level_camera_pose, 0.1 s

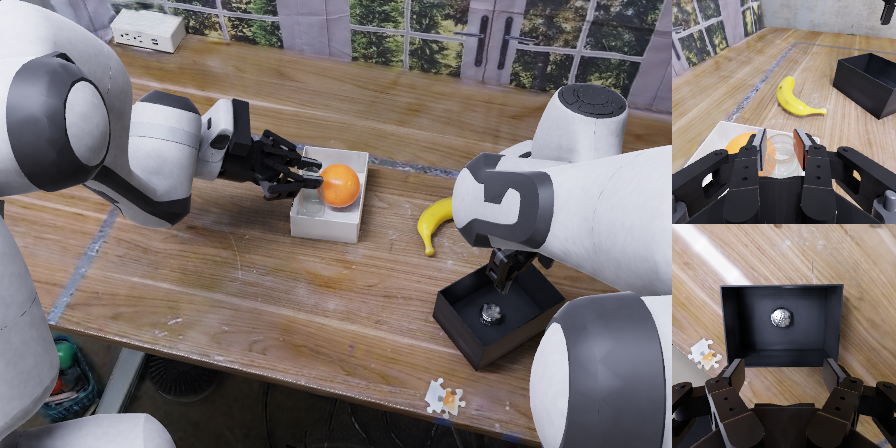R 265 833 530, 0 100 -1, 85 0 52, 70. L -41 870 744, 90 42 10, 12 0 -99, 26. Camera 1003, 0 80 59, 100 0 0
R566708382500600499585500552070 L490718436590542510512500401026

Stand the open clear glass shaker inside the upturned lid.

L489724437590542512513500401012
